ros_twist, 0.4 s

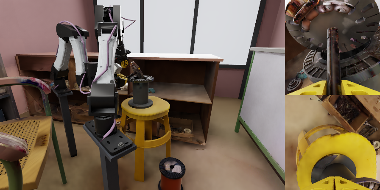R 329 88 220, 31 17 -94, 93 -24 27, 0. L 267 -12 165, 100 -8 -1, -8 -93 -37, 14. Camera -163 -687 346, 60 73 -33, 77 -64 0

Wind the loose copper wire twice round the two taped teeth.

right_twist: {linear: {x: -0.016, y: -0.009, z: -0.006}, angular: {x: -0.07, y: 0.04, z: 0.06}}
right_gripper: {position: 0.000}
left_twist: {linear: {x: 0.000, y: 0.000, z: 0.000}, angular: {x: 0.00, y: 0.00, z: 0.00}}
left_gripper: {position: 0.000}
